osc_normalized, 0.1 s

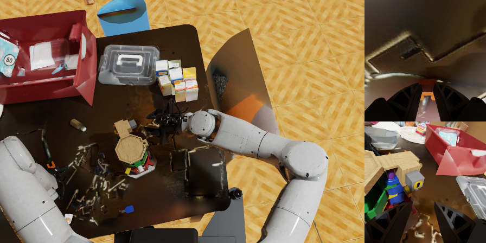R 473 98 191, 25 81 -52, 97 -18 19, 34. L 325 504 23, 42 27 -87, -54 84 0, 23. Camera 69 -40 1194, 38 2 -92, 1 -100 -1

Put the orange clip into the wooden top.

[0.000, 0.000, 0.000, 0.000, 0.000, 0.000, 0.26, 0.002, -0.001, 0.038, 0.000, 0.000, 0.000, 1.00]
